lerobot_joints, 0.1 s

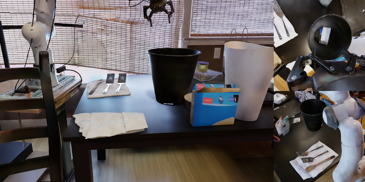R joints 2 21 -12 -78 7 109 87, 714 -89 402, 19 2 -98, 98 -12 18, 88. Camera 743 -1223 430, -13 94 -32, 99 13 0
{"j1.pos": 1.5, "j2.pos": 21.5, "j3.pos": -11.8, "j4.pos": -77.8, "j5.pos": 6.6, "j6.pos": 109.2, "j7.pos": 87.0, "grip.pos": 100}

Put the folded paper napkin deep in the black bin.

{"j1.pos": 1.5, "j2.pos": 21.4, "j3.pos": -11.8, "j4.pos": -78.0, "j5.pos": 6.6, "j6.pos": 109.7, "j7.pos": 87.0, "grip.pos": 100}
